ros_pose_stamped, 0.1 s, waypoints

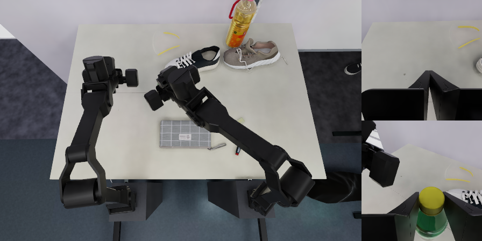R 401 100 264, 72 49 -49, 57 -82 1, 23. L 480 287 193, 79 1 -61, 0 -100 -2, 0. Camera 63 54 866, 30 -2 -95, -2 -100 1
right_pose: {position: {x: 0.4013, y: 0.1002, z: 0.2643}, orientation: {x: -0.824, y: -0.259, z: -0.483, w: 0.147}}
right_gripper: {position: 0.0235}
left_pose: {position: {x: 0.4796, y: 0.2871, z: 0.1932}, orientation: {x: -0.897, y: 0.004, z: -0.443, w: 0.010}}
left_gripper: {position: 0.0000}

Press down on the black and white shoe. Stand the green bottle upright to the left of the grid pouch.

right_pose: {position: {x: 0.3158, y: 0.1744, z: 0.2266}, orientation: {x: -0.802, y: -0.319, z: -0.470, w: 0.182}}
right_gripper: {position: 0.0000}
left_pose: {position: {x: 0.4494, y: 0.3633, z: 0.2142}, orientation: {x: -0.877, y: -0.107, z: -0.465, w: 0.060}}
